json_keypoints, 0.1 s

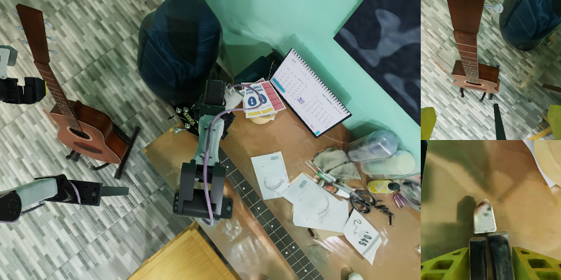R 315 -266 39, 28 -20 -94, -54 -84 2, 34. L 275 268 297, 45 -3 -89, -1 -100 3, 94. Camera 53 -250 1044, 17 2 -99, 10 -99 0
{"right": {"points": [281.6, -242.9, 152.3, 329.3, -243.6, 38.9, 300.3, -289.1, 39.8]}, "left": {"points": [221.1, 271.6, 403.9, 274.6, 211.2, 298.2, 275.6, 325.6, 295.3]}}

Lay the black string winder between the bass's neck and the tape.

{"right": {"points": [290.2, -245.6, 142.9, 346.8, -255.4, 34.9, 320.6, -294.7, 35.0]}}
